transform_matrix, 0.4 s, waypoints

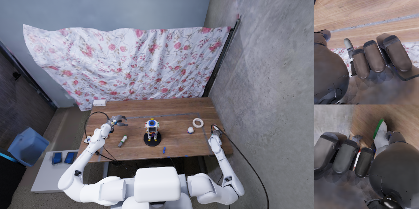R 465 -613 32, -13 -54 -83, -91 40 -11, 28, tips -45 -137 236, -46 -176 240, -20 -140 138, -1 -142 133, 16 -149 128. L 575 245 218, 1 -42 -91, 94 31 -13, 29, tips -85 142 213, -84 184 218, -43 152 124, -25 150 119, -8 162 111. Camera -118 13 1284, 65 -4 -76, -6 -100 1
right matrix: -0.392 -0.910 -0.135 0.465 -0.741 0.400 -0.539 -0.613 0.544 -0.111 -0.831 0.032; gripper: 0.028; thumb: -0.045 -0.137 0.236; index: -0.046 -0.176 0.240; middle: -0.020 -0.140 0.138; ring: -0.001 -0.142 0.133; little: 0.016 -0.149 0.128
left matrix: -0.335 0.942 0.014 0.575 0.854 0.310 -0.417 0.245 -0.398 -0.128 -0.909 0.218; gripper: 0.029; thumb: -0.085 0.142 0.213; index: -0.084 0.184 0.218; middle: -0.043 0.152 0.124; ring: -0.025 0.150 0.119; little: -0.008 0.162 0.111

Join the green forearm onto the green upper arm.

right matrix: -0.392 -0.910 -0.135 0.465 -0.742 0.400 -0.539 -0.613 0.544 -0.111 -0.831 0.032; gripper: 0.000; thumb: -0.045 -0.136 0.236
left matrix: -0.509 0.859 0.055 0.560 0.833 0.508 -0.218 0.251 -0.215 -0.065 -0.974 0.197; gripper: 0.038; thumb: -0.087 0.139 0.213; index: -0.086 0.188 0.218
